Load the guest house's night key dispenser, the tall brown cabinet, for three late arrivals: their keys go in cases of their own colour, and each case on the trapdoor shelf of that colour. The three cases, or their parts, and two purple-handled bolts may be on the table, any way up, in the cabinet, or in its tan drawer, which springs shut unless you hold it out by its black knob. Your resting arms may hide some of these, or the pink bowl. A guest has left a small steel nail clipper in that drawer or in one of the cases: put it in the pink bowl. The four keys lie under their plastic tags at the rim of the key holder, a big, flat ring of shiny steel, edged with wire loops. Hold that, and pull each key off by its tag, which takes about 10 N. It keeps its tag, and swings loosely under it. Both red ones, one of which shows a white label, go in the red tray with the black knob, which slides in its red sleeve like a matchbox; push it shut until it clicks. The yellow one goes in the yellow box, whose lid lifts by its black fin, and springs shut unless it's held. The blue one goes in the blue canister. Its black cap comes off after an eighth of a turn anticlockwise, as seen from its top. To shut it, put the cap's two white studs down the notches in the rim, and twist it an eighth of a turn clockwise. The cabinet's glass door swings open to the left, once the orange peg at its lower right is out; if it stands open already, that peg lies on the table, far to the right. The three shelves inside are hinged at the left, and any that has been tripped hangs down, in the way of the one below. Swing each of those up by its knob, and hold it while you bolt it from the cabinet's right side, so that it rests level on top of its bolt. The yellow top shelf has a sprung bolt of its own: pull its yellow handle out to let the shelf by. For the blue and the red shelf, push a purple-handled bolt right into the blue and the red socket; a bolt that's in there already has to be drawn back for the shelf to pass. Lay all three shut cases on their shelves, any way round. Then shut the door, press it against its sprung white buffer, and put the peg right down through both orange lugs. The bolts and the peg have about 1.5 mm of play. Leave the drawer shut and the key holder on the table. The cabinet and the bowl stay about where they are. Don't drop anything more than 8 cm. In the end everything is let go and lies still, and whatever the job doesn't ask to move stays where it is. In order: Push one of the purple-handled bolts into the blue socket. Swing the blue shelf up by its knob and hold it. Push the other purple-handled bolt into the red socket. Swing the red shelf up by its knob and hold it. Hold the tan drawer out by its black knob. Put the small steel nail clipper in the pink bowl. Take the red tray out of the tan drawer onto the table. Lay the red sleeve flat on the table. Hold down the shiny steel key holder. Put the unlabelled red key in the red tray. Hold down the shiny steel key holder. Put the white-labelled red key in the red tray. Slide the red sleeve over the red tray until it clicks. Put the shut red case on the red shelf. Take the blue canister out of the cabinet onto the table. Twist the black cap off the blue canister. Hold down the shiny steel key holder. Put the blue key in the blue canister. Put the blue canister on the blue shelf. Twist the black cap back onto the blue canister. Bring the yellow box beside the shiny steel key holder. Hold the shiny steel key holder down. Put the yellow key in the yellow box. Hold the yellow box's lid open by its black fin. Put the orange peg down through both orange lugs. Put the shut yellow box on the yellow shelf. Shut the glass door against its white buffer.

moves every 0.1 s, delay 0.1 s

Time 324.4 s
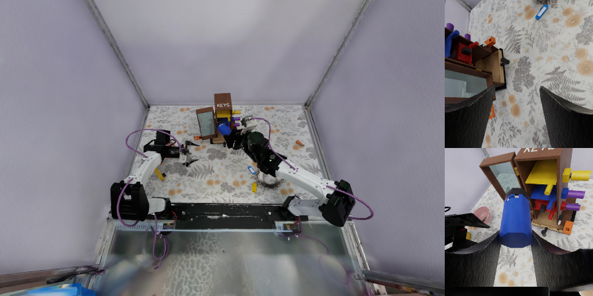C559 R503668372444517581581534548046 L466697362593534513491556417069

R490513479487471514490 L495497479501501494500
R490515478487471515490 L502498483500501495500
R489515479488471516490 L508499487500502496500
R490514479488471517490 L514500491499502497500
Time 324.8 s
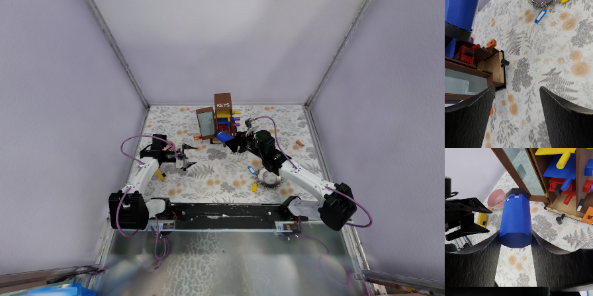C559 R504676368427523564565549557046 L465696358594530515494558419069

R490514480489471517490 L517499495499501497500
R491517479489471517490 L518499498
R493518478490470517490 L517500501
R494515479491472516490 L515500504
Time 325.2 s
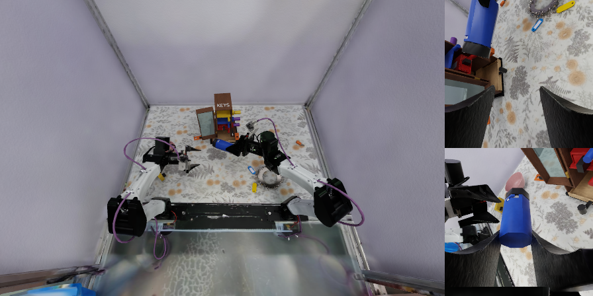C559 R503685364412519544545565561046 L470695355595528511493558419069

R496510481493474515490 L512501505500497500500
R497504482495477514490 L509502505500496500500
R498498486498483511490 L505502505500496500500
R500498488499486509490 L504502505500497501500
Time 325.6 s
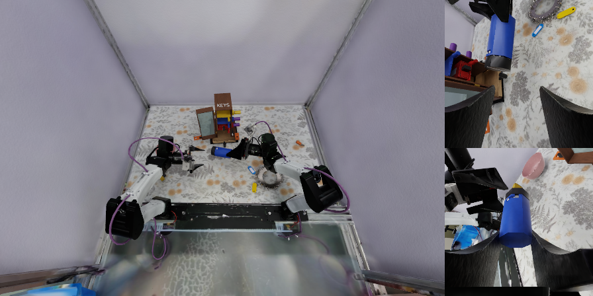C559 R502691360404512525525576560046 L474695355596527511493558419069

R501499490499488507490 L504502505500497501500
R502504492498489506490 L504503504
R502509493496490505490 L505503504
R503510493495490504490 L504504504
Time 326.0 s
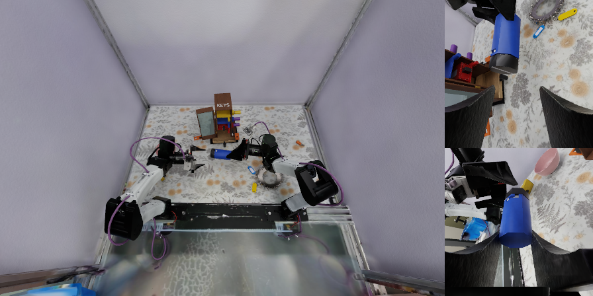C559 R502691358401505515514578562046 L476694355596527511494558419069

R503509494496490504490 L504504503
R503507495496491504490 L503505503
R503505496497494503490 L501505503499497501500
R503503497498496502490 L500505504
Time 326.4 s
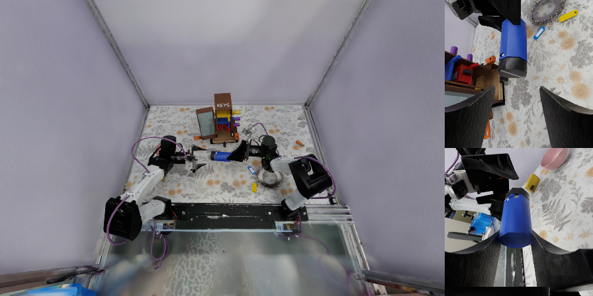C559 R502694357400502508507580560046 L477694355596527512494558419069

R503502498498497501490 L499505503
R503503499498498500490 L499505503
R503504500497498500490 L499505503
R503505500497498500490 L499505503
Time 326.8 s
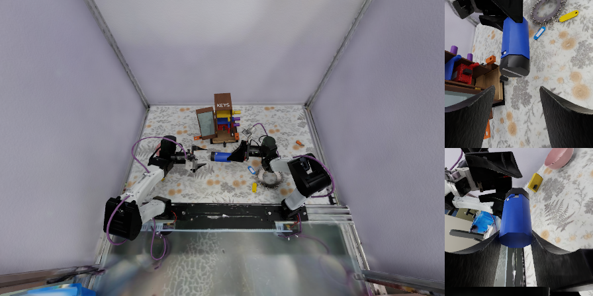C559 R502693356400500507504580560046 L477694355596527512494558419069

R503505501497498500490 L499505503
R503505501497498499490 L499505503
R503506501497499499490 L499505502
R503507501497499499490 L499505502
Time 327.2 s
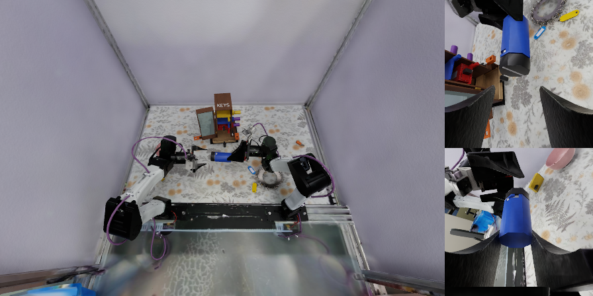C559 R502693356400500506503579561046 L477694355596527512494558419069

R503507502497499499490 L500504501
R503507502497499499490 L500502501
R503507502497499499490
R503507502497499499490
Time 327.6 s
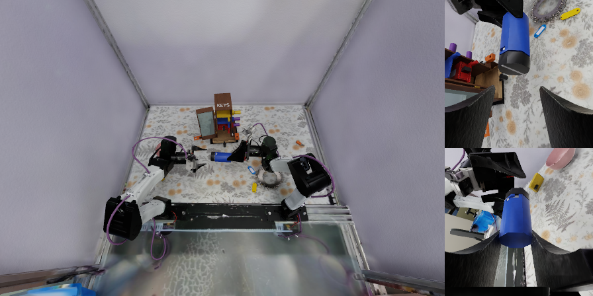C559 R502693356400500506503579561046 L477695356595527513495558419069

R503507502497499499490
R502506501497499499490
R501503500
hold
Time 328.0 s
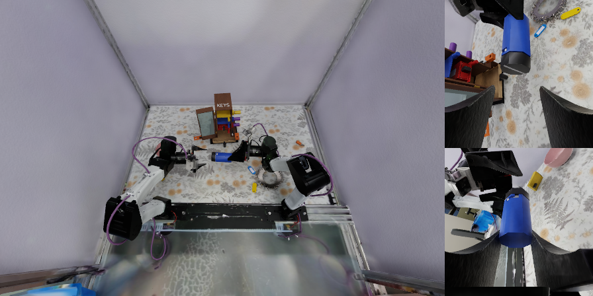C559 R503694356400501506504580559046 L477695356595527514495558419069

hold
hold
hold
L508501500
L515502500
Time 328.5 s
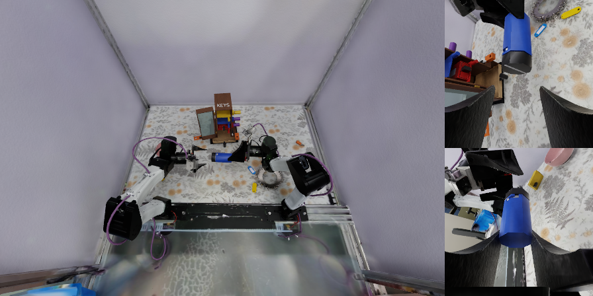C559 R503694356400501505504581559046 L477695356595528514495558419069

L520502500
L520501503
L513500506
L511499507
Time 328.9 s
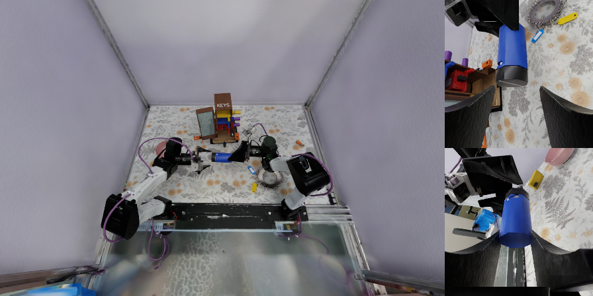C559 R503694356400501505504581559046 L483696354595528511493558419069

L509498507
L509498505
L510498504
L507498505
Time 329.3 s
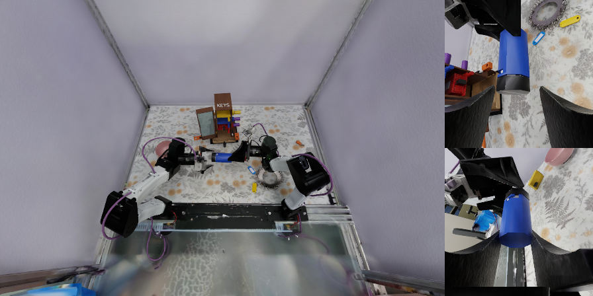C559 R503694356400501505504581559046 L486696354595528512494557418069

L504498506
L502497506
L501497505501499500460
L501497504501499500460
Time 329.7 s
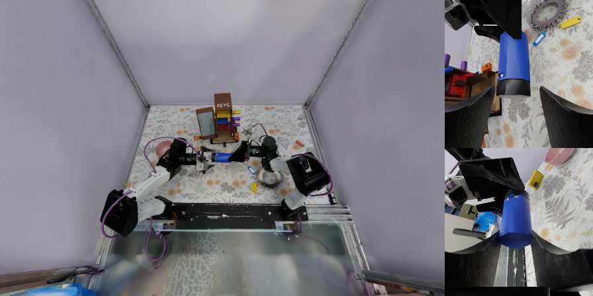C559 R503694356400501505504581558046 L487696355595528513494557418064

L501497504501499500460
R499498502 L501498503500500500460
R499498502 L501498503500500500460
R499499502 L501498503500500500460
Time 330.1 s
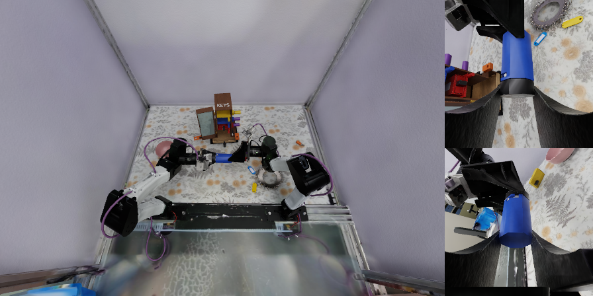C559 R503695355400501504503581558046 L487696355595528513494558418046

R499499502 L501498503
R499499502 L501498503
R499498501508501500490 L501498503
R498497500516501500490 L501497502
R498497499523500499490 L501496502
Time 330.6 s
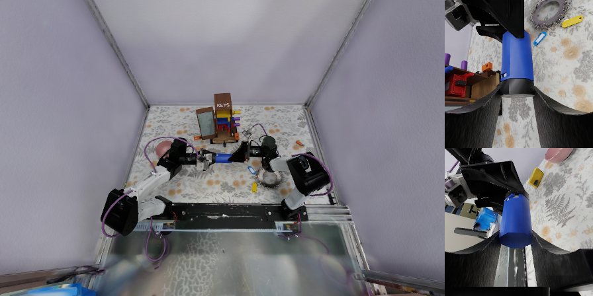C559 R503695356400502504504581558046 L488697355595529513494557418046

R498495499527500499490 L501494501
R499494499529501499490 L501493501
R499494499531501499490 L501493500
R498495499531501499490 L501494500
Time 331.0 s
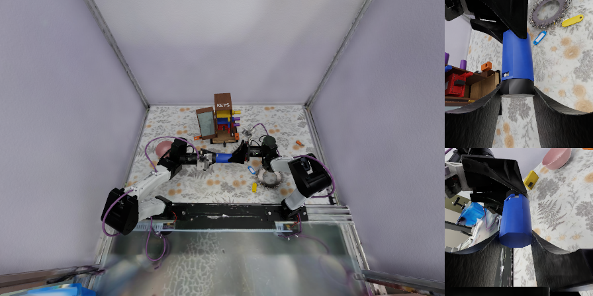C559 R503695356400502504504568573046 L488697355595529513494557418046

R498496498531501499490 L501495500
R498496498531501499490 L500495500
R499496498531502499490 L500495500
R499497497531502499490 L501495499
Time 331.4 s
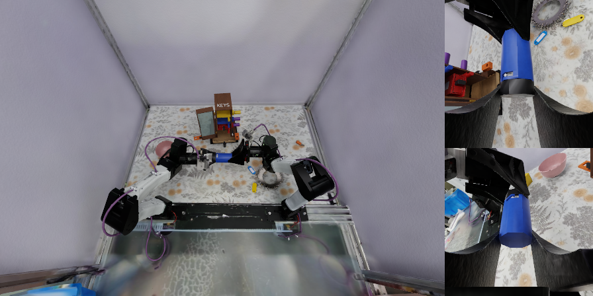C559 R503695356400503504504548588046 L488697356595529514495557418046

R499497497531502500490 L501495499
R499497497531502499490 L501495498
R499497497531501499490 L500494498502501499490
R499497498524501500490 L500494498
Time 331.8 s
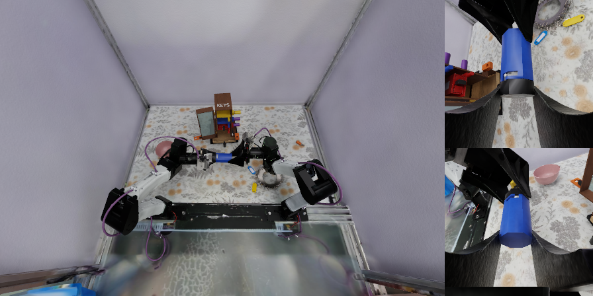C559 R503694355400503505505525597046 L488697356595529514495557418046

R499498498517501500490 L500494498
R499498497511501500490 L500495498
R499498497508501501490 L501494497
R499498497507501501490 L501494497
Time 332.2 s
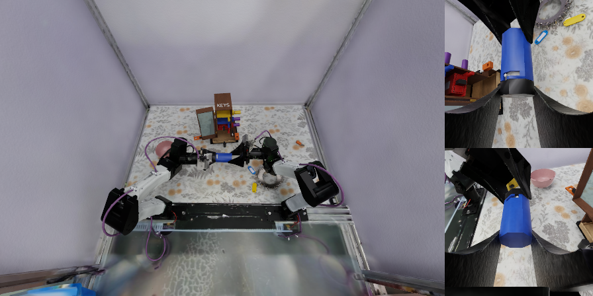C559 R503694356400503505505513599046 L488697356595529514495558418046

R499498497507501501490 L501494497
R499498497507501501490 L500495497
R499498496507501501490 L500495497
R499498497507501501490 L500495497
R499498497507501501490 L501495497
R499498497507501501490 L501495497
R499498497507501501490 L501495496
R499498496507501501490 L501495497
R499498497506501501490 L500495497
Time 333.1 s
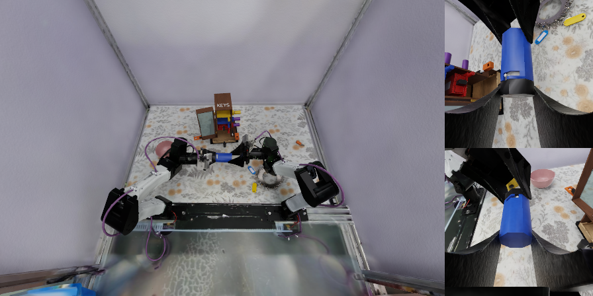C559 R503694356400503505506513599046 L488697356595529514495558419046

R499498497505500500490 L500495497
R499498497505500500490 L500495497
R499498497505499500490 L501495496
R499498498504499500490 L501495496
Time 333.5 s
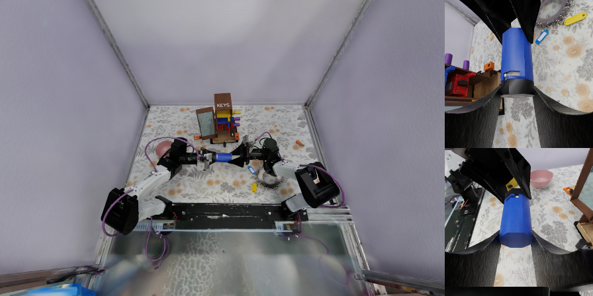C559 R503694355400503507507511599046 L488697356595529514494559420046

R499499498504499500490 L501496496
R499499498504499500490 L501496497
R499499498504499500490 L500496497
R499499498504499500490 L500496497
R499499498504499500490 L501496496
R499499498503499500490 L501496496
R499499498 L501496496
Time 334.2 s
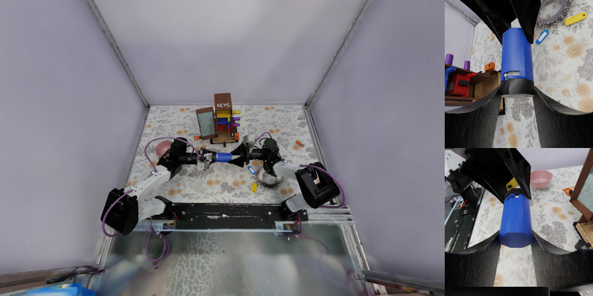C559 R503694355400503507507510599046 L488696356595529514494560420046

R499500498 L500497497
R499500498 L500497497
R499500498 L501497496
R500500499497500501490 L501497496
R500500499493500501490 L501497496
R500500499493500501490 L497497497
R500500499493500501490 L495497498
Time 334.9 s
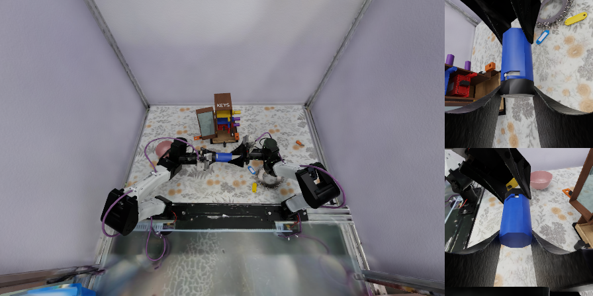C559 R503694355400502507507509599046 L488696356595529514494560420046

R500500499493500501490 L493497498
R500500500494500501490 L490498498
R501501500494500500490 L488498499
R502501501494500500490 L488499500
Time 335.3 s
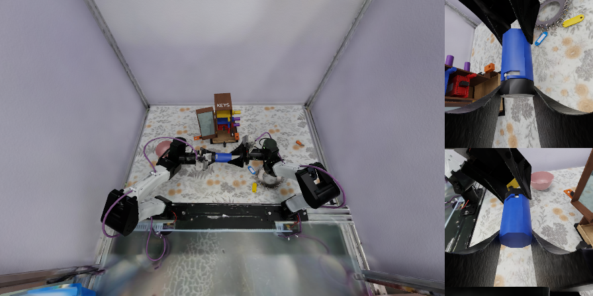C559 R502693355400502506506510599046 L487696355595527512493559420046

R502502501494500500490 L487500501
R503502502494500500490 L485500502499497500490
R504502503494501500490 L485500503499497501490
R504503503494501500490 L483502504498496501490
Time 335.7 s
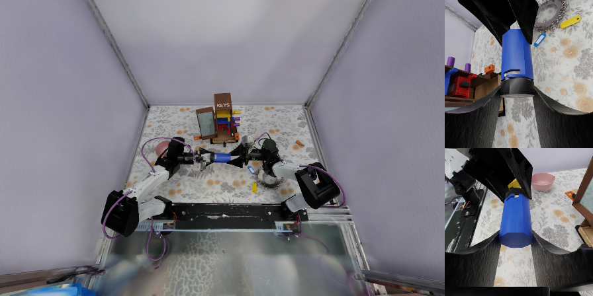C559 R501693354400501505506509599046 L485695355596526511492560420046

R505504503493501499490 L483503504498496502490
R504504503493501499490 L484503504498496502490
R504504502493500499490 L486502503499497502490
R504505502493500499490 L489499501
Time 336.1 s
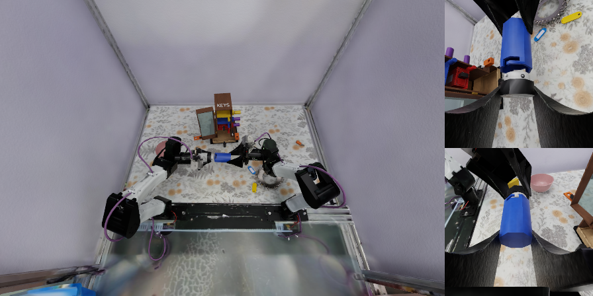C559 R501692355400501506506509599046 L481696356595528513495557418046

R504504502492500499490 L490496501503500500490
R504504501492500499490 L493493500504501499490
R504504501492500499490 L497492499504502499490
R504504501492500499490 L499492499504503499490
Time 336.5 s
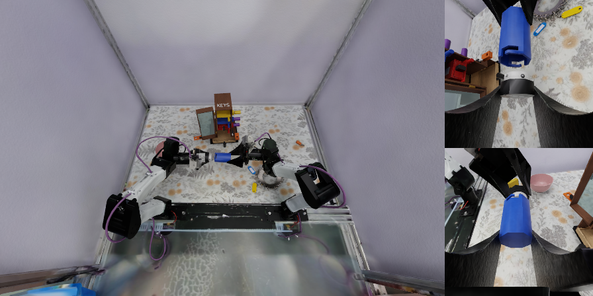C559 R502692355400501506506508599046 L479697356594529515496555417046

R504504501492500499490 L500492499504503499490
R504505501492500499490 L500491500504502498490
R504504501492500499490 L500491501504502498490
R503504500492500499490 L500491501505502498490
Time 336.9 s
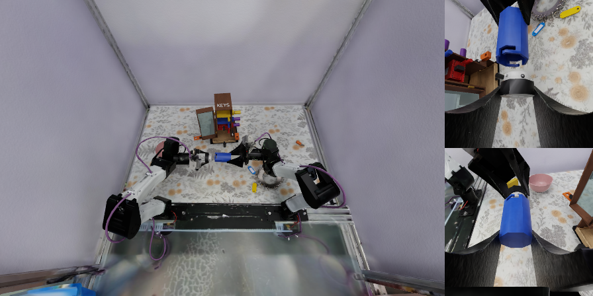C559 R502692355400501507507508599046 L479698356594530514495555416046

R502504499492499499490 L500491501505502498490
R502504499492499499490 L500491501505502498490
R502504499492499499490 L500491501505502498490
R502504499492499499490 L500491501505502498490
R502504499492499499490 L500492501504502498490
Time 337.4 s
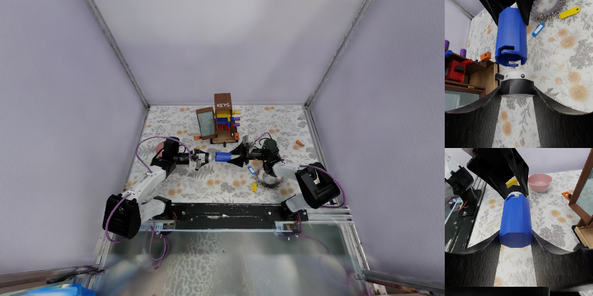C559 R502692355400501507507508599046 L479697356595529514495555417046

R501504499493499499490 L500493501504501499490
R500504499495500499490 L500494502503501499490
R500503500497500500490 L500495502
R499502500 L500495502
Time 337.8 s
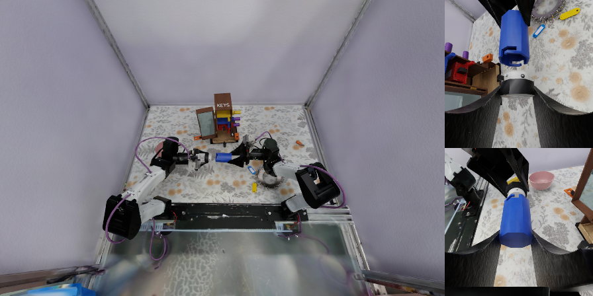C559 R503693355400502506507513599046 L479697355595528513495556418046

L500496502
R500502501 L500496502
R500502501 L500496502
R499502501 L500496502
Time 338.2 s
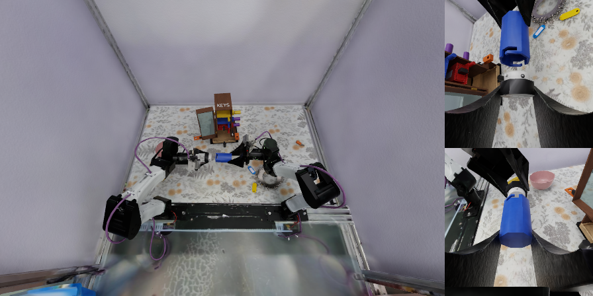C559 R503693355400502506507514599046 L479696356595528513495557418046

R499502501 L500497502
R499502501 L500497502
R500502501 L500497502
R499502501 L500497502
L500497502
L500498501
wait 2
L496512506495495499490
L491526512488489499490
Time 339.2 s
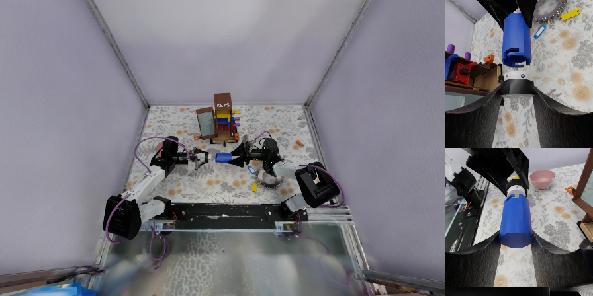C559 R502694355400502506507515599046 L479696356595527513495558418046

L491528511488489499490
L489538513481485498490
L487537516479482497490
R491511500502498499490 L485537522478479496490
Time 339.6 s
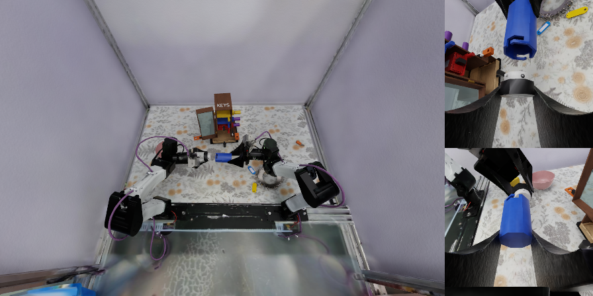C559 R502693355400502506506514599046 L477700359595526518503551414046

R482523500504497498490 L483538524477477496490
R476533502505496497490 L484536525477476496490
R473534502509495497490 L484535525478476496490
R473528506512496498490 L483535525478476496490
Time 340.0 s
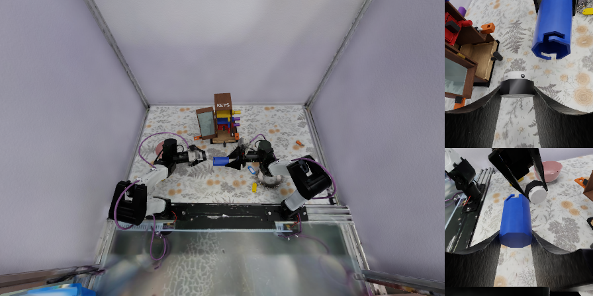C559 R498703354400506502503517598046 L473708366592527530520533408046

R473523510515497499490 L482536524478476495490
R473523510516497500490 L482535525478476495490
R473525509515497500490 L483532526480476495490
R481515508513498500490 L487524519485481496490
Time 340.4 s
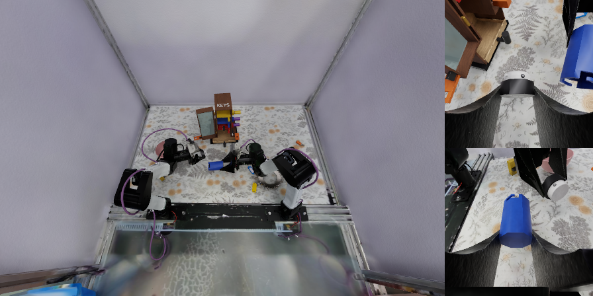C559 R491715354401510497498512599046 L469717373586530541539513409046

R486513508511499501490 L489525512489485498490
R490509508510500502490 L491525508493488498490
R491513508509500502490 L492530505493490499490
R492511505507500502490 L492529501493491500490
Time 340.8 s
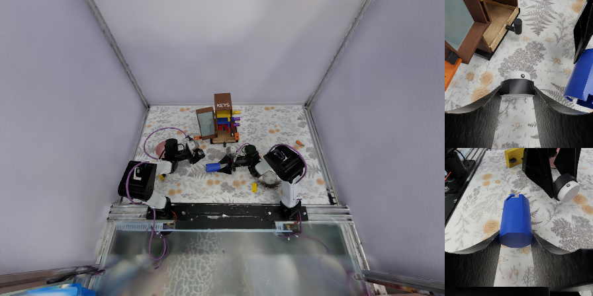C559 R487722355401511496497506600046 L467722377582532547549503413046

R493506505507499502490 L493525499495493500490
R494502506507500503490 L494520499498494501490
R494500506507500503490 L494519499498495501490
R495502504506500502490 L494520497497495501490
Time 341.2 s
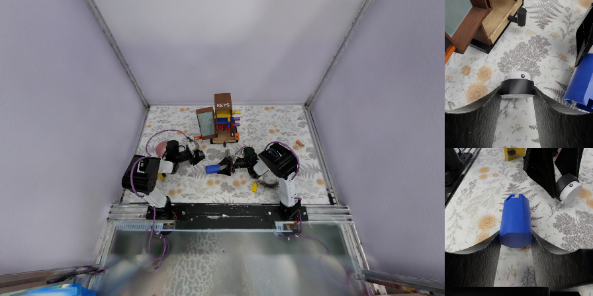C559 R487727355401512496497505600046 L467727378581533548551500414046

R496502504505500502490 L495518497498495501490
R495502504505500502490 L495519497498495501490
R495503504505500502490 L495519496497495501490
R496501503504500501490 L495516496497495501490
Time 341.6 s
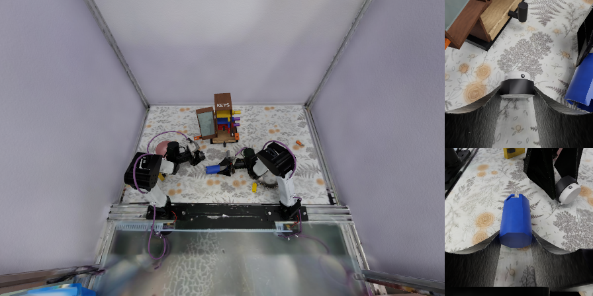C559 R487729355401511496497504600046 L467730378581532548551501414046

R496500503503500501490 L495513496497495501490
R497500502 L495511495497495501490
R497500502 L495512495496496501490
R497500502502500500518 L495511496496496501518
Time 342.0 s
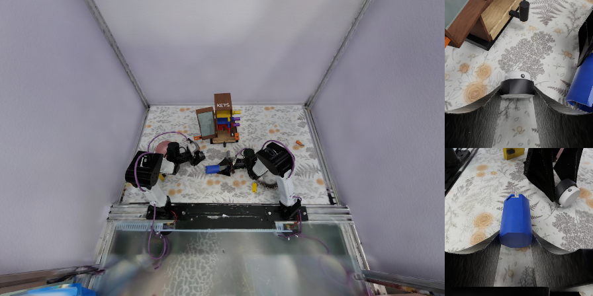C559 R486729355401510496497502600046 L467730379581532549551502414046

R498500502502500500518 L495509497497496501518
R498500502502500500517 L495509497497496501517
R497500502 L496510497497496501500
R497500502 L496510497497496501500
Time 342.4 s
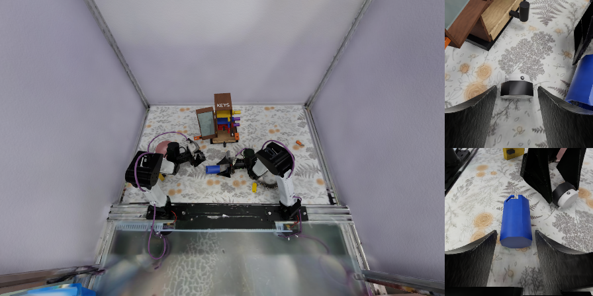C559 R486729355401510496497502600062 L467730379581532549551502414063

R497500502 L495510497496496501500
R497500502 L495511496496496501500
R498500502 L495511496496496501500
R498500502 L495511496496496501500
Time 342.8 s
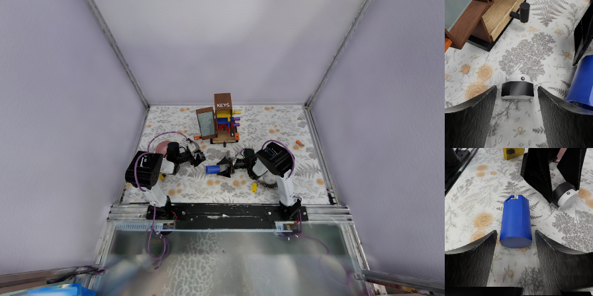C559 R486729355401510496497502600062 L467730379581531549551502414063

R498500501 L495511496496496501500
L495511496496496501500
L495511496496496501500
L495511496496496501500
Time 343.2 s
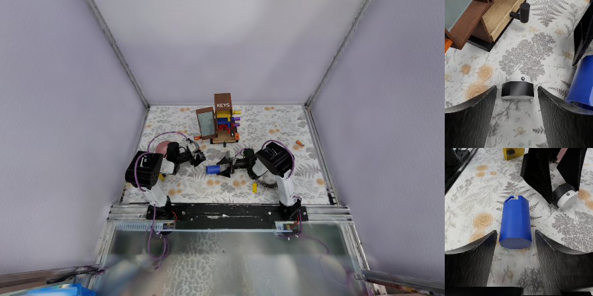C559 R486729356401510496496501600062 L467730379581531550552502414063

L496510496496497501500
L497506497497498501500
L498503499
L499503499
